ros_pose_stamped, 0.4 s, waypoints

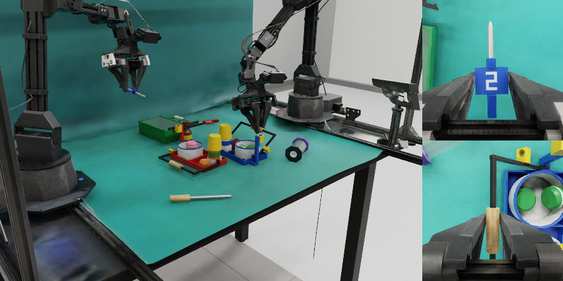R -77 -152 75, -42 13 -90, 6 99 12, 13. L 177 142 201, -29 7 -95, -27 95 15, 35. Camera -876 703 463, 72 -60 -35, -64 -77 0
right_pose: {position: {x: -0.0766, y: -0.1515, z: 0.0751}, orientation: {x: -0.014, y: -0.974, z: -0.066, w: 0.218}}
right_gripper: {position: 0.0126}
left_pose: {position: {x: 0.1766, y: 0.1416, z: 0.2007}, orientation: {x: 0.145, y: -0.978, z: -0.056, w: 0.141}}
left_gripper: {position: 0.0350}

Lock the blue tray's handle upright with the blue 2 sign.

right_pose: {position: {x: -0.0757, y: -0.1262, z: 0.1042}, orientation: {x: -0.011, y: -0.973, z: -0.081, w: 0.217}}
right_gripper: {position: 0.0000}
left_pose: {position: {x: 0.1041, y: 0.0688, z: 0.2590}, orientation: {x: 0.019, y: -0.987, z: -0.134, w: -0.081}}
left_gripper: {position: 0.0242}
